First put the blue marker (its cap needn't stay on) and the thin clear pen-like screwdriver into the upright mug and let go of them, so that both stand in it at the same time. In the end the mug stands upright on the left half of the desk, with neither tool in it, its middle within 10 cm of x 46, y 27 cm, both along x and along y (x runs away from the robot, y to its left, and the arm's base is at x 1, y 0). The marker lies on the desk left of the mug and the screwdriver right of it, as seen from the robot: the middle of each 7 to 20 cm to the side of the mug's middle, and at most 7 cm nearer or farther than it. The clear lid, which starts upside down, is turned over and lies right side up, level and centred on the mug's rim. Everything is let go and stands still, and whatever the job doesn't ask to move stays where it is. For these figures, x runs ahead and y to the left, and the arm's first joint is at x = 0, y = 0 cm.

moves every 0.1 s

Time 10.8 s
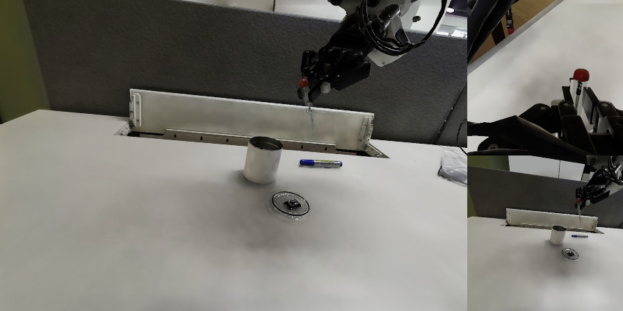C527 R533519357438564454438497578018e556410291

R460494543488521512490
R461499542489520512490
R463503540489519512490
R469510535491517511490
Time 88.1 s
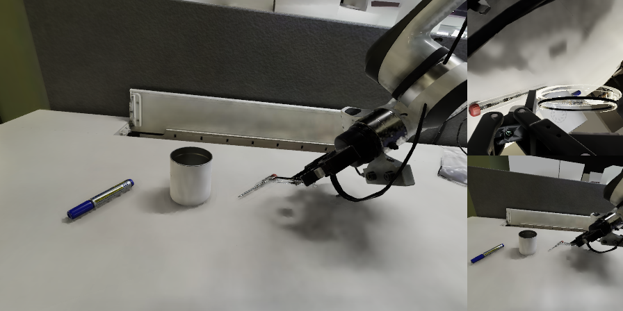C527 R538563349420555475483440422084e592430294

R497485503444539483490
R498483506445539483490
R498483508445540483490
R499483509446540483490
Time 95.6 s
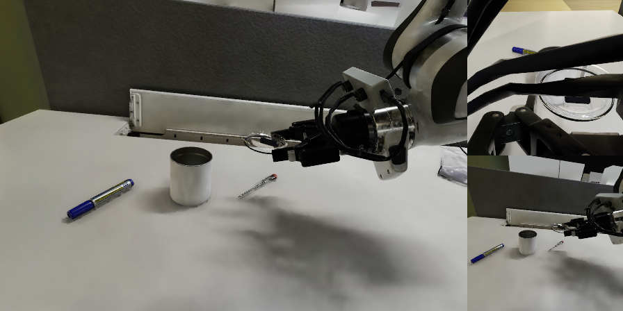C527 R518544351407533515516499599083e574414292

R453504482499516501490
R465511488499513501490
R471513493499510500490
R479512496500507500490
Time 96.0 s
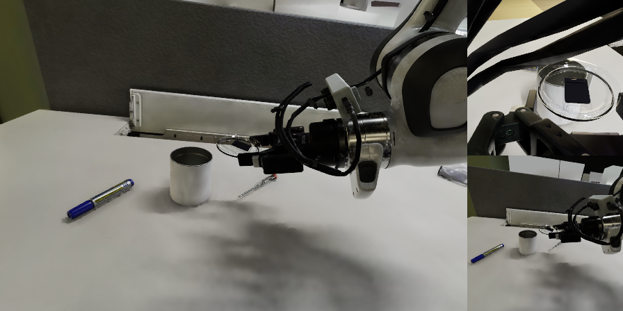C527 R508546348409531528529500596083e572413291

R483511497500505500490
R488507497
R492504496
R495502497
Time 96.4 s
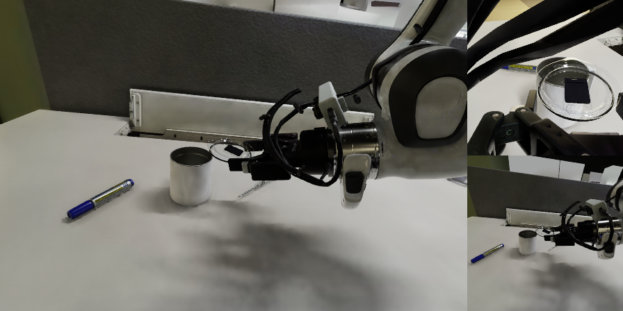C527 R505549348410529532534500594083e572415293

R495500497
R496499498
R496499498
R496499498
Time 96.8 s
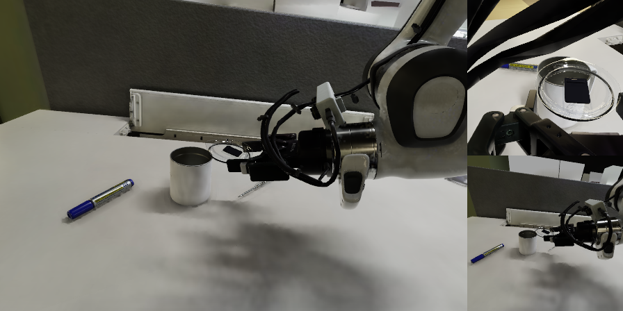C527 R504549348410530532533500594083e572415293

R498498498
R500498499
R502497499
R502497500
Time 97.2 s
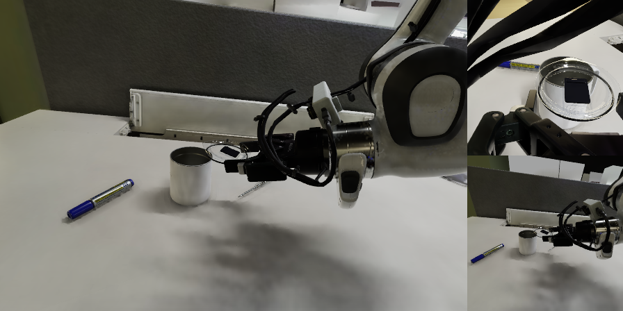C527 R503550347410531531533500594083e572415293

R502497499
R501497499
R500498498
R500498498
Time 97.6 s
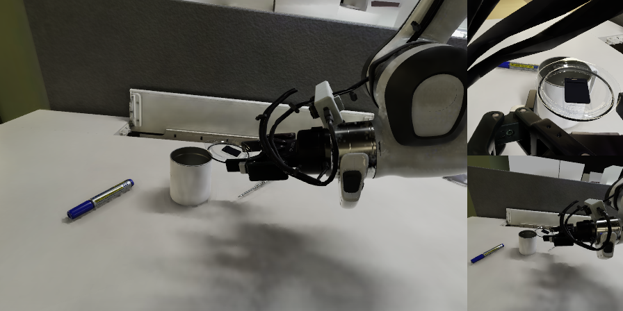C527 R504549347410531532534500594083e572415293

hold
hold
hold
hold
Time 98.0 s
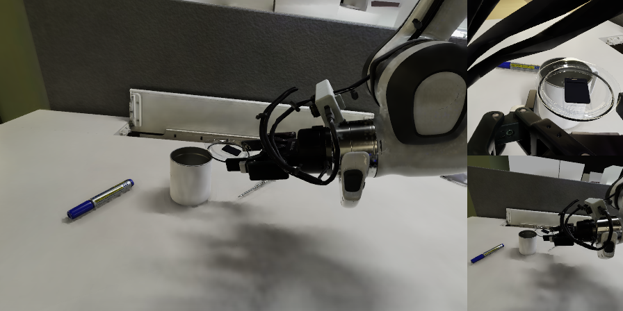C527 R504549347410531532533500594083e572415293

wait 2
R494501502
R489501504
R480502507500500499490
R473504510
R469507512500499497490
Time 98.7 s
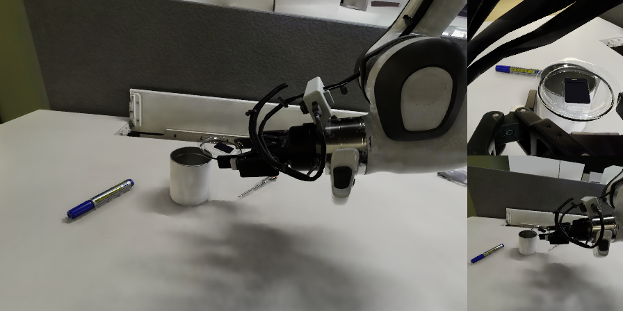C527 R499548348411531532534500594083e571414293

R468509514
R475509513
R479511513
R483513513
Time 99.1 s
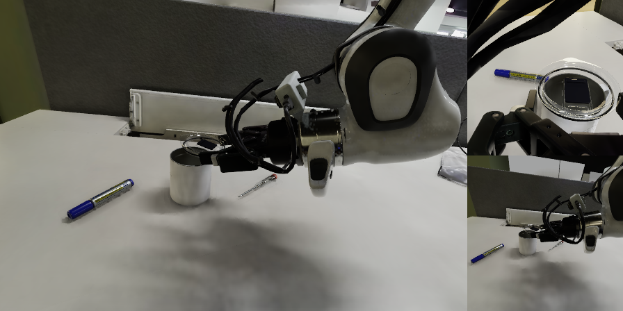C527 R492548349411533531532499595083e567414294

R486514512
R487515512
R487516511
R487516511499501500490
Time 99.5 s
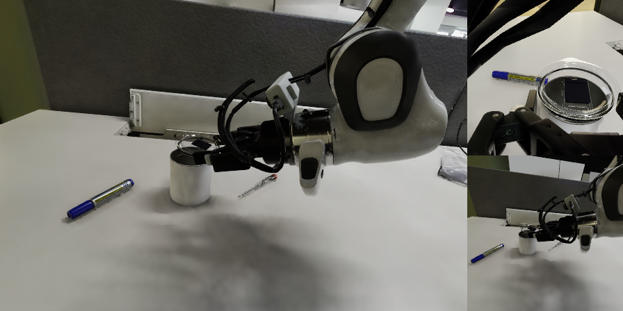C527 R489549351411533531533499595083e566416295

R488517510
R488517509
R490516509
R492515509
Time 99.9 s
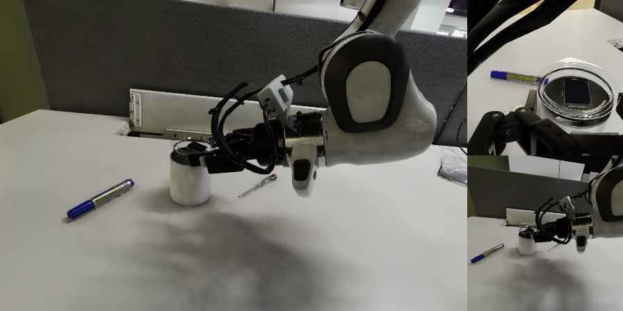C527 R487551351411534531533500594083e565417296

R493514509
R494513508
R495512507
R495511507
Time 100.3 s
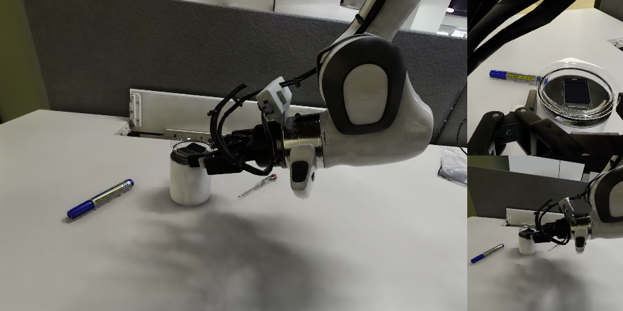C527 R487551352411534531533500594083e565418296

R495511507
R495511507
R495510506
R496508504
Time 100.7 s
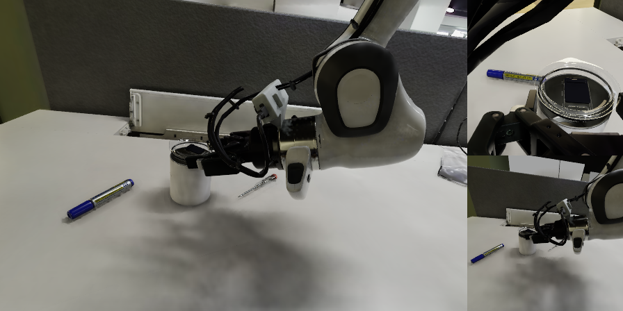C527 R486553353411534531533499594083e565420297

R499505503
R501502501
R502499501
R503499499
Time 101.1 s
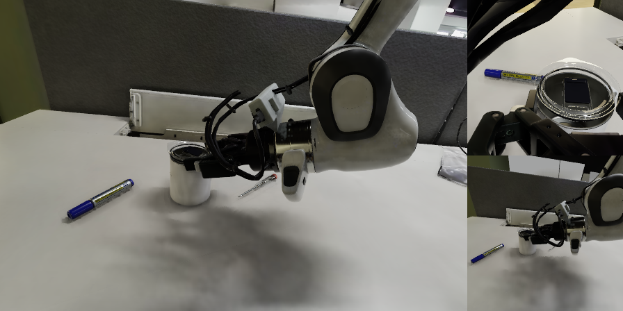C527 R485554354411533532533499594083e565421298

R503499499
R503499499
R503499499
R503499499
R503499499
R503499499
R502499499
R502499499
R501499498
R501499498
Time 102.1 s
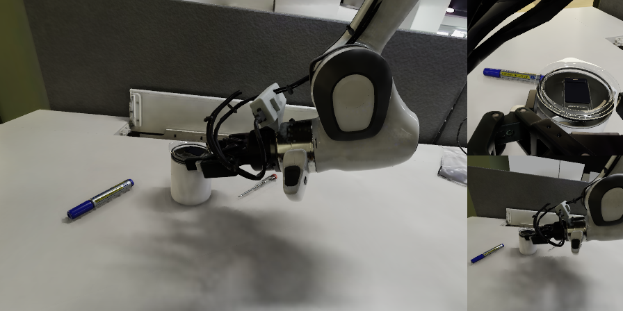C527 R486554354411533532533499594083e565421298

R500499497
R500499496
R500499496
R499499496
R499499496
R498499496
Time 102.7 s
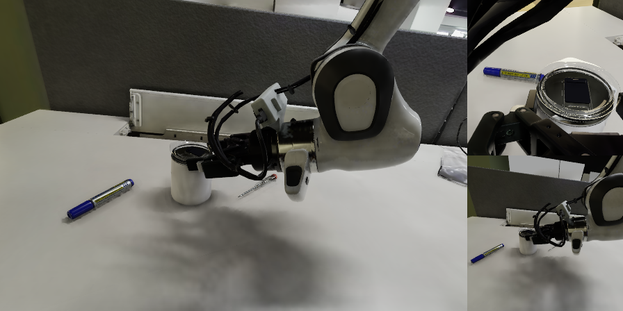C527 R486554354411534532534499594083e565421298

R498499497
R498499497
R498498498
R498498499
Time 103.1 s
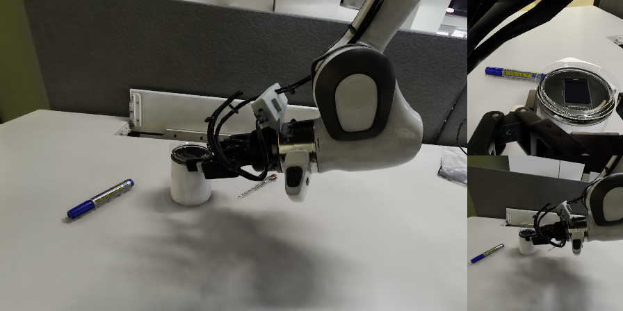C527 R486554353411534532533499594083e565421298

R498498499
R498499500
R498499501
R498499501
R498499501
R499499501
R499499501
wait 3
R500499502
R500499503
R500499503
R500499503
R501499503
R501499503
R501500503
R501500503
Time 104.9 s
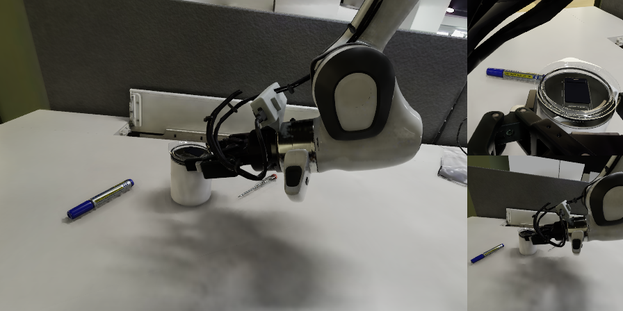C527 R486554353411534531533499594083e564421298

R500500503
R500500502
hold
hold
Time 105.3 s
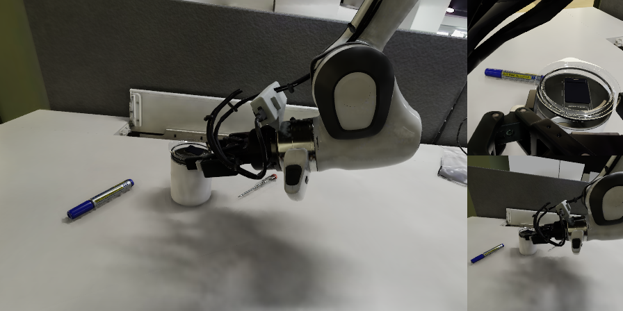C527 R486554353411534532533499594083e564421298

R500501500500500500514
R500501500500500500505
R500501500500500500505
hold
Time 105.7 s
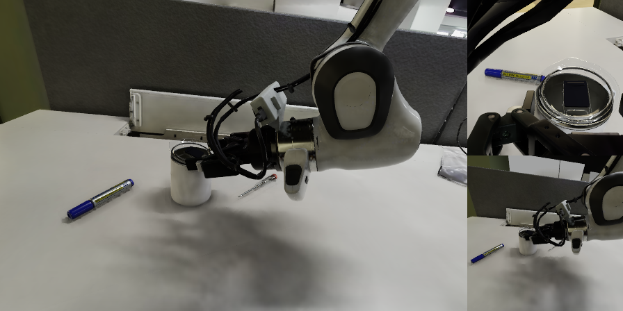C527 R486554353411534532533499594087e565421298

hold
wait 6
R512497496
R521493493
R526491490
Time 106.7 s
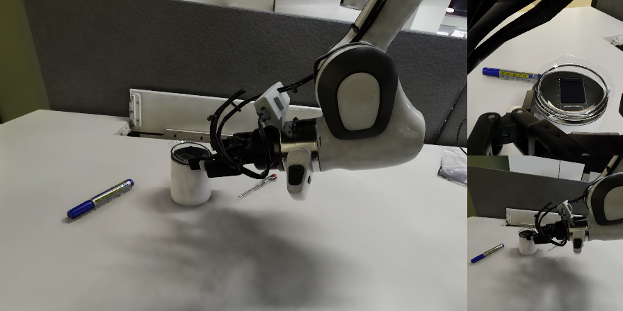C527 R488554354412534533535499594087e566420297

R534481483
R540470478
R531471479
R521476482
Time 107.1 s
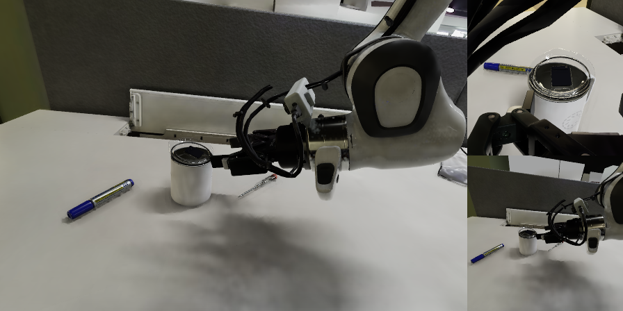C527 R498550352412533534536498593087e571416294

R509483485499497500500
R501489486498496500500
R498494490498497500500
R499497494
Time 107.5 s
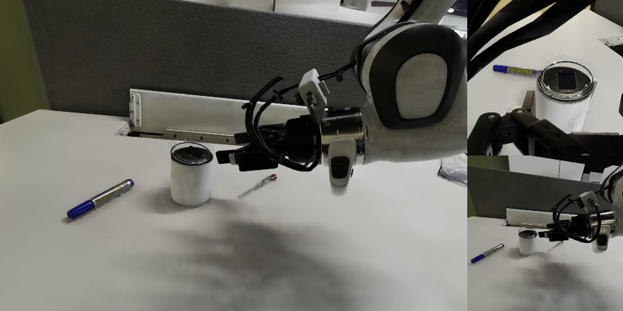C527 R499546349411534532534499594087e571412291

R500500498
hold
R501501502
R501501502
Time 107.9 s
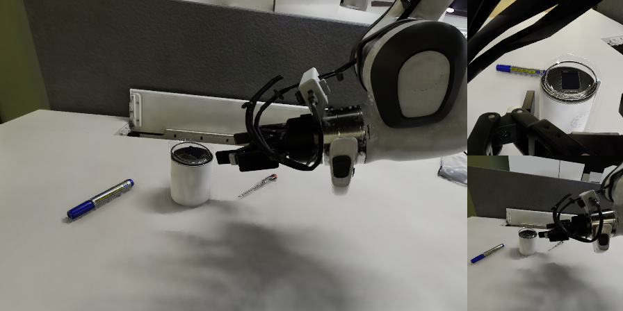C527 R499546348411534531533499594087e570412291

R500501502
R500501502
R500500502
R500500502
R500500502
R500500502
R500500502
R500500502
R500501502
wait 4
R494507502502500500500
R489513504503500499500
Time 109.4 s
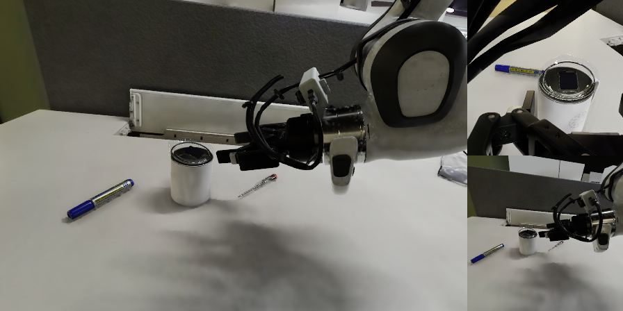C527 R499546349411534531533499594087e569412291

R484518506505501499500
R481522507506501498500
R482521508505502498500
R484520509504503497500
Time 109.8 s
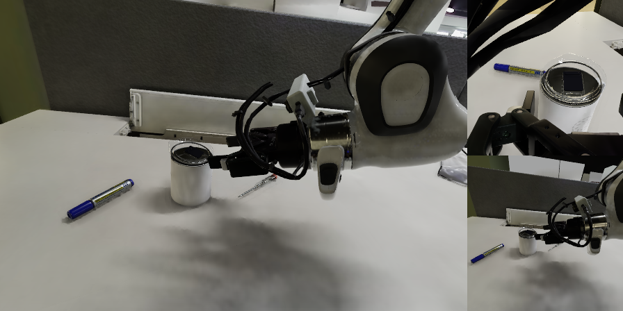C527 R495549349411533531531496595087e569415294

R487517509504503497500
R488515509504503497500
R490513508504503497500
R490512508503503497500
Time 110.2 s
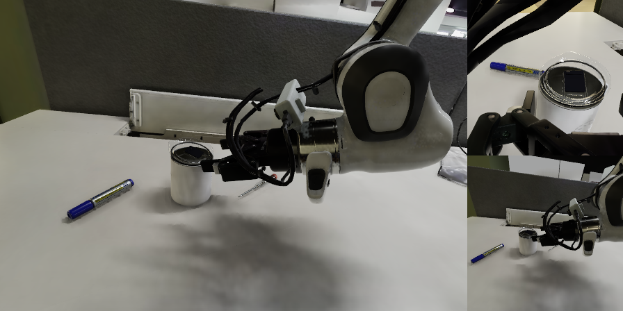C527 R492552350411532531531494595087e568418296

R489511508502503497500
R489510508502503497500
R491509507502503497500
R493508505502503497500
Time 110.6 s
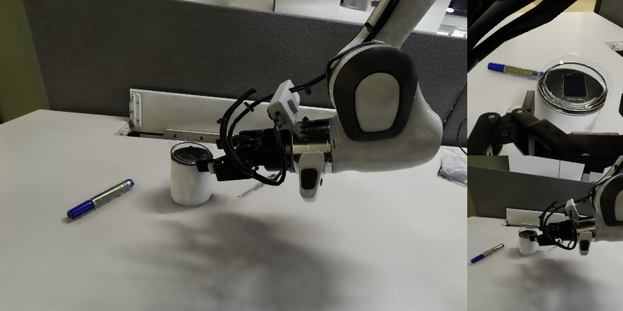C527 R491552352411532531531493595087e568419297

R496508504501503497500
R497508504501504497500
R497508504501504497500
R497508503501503497500
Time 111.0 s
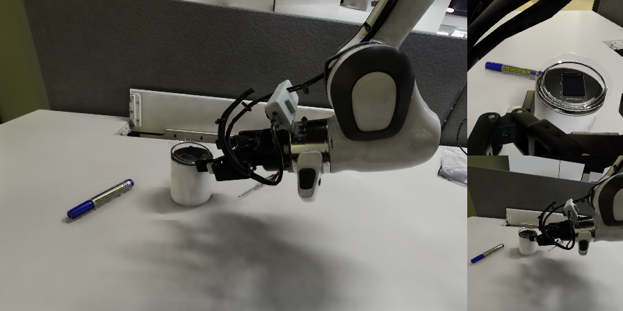C527 R490553352412533533532493594087e567419297

R497507502501502498500
R498505501
R499503502
R500501502
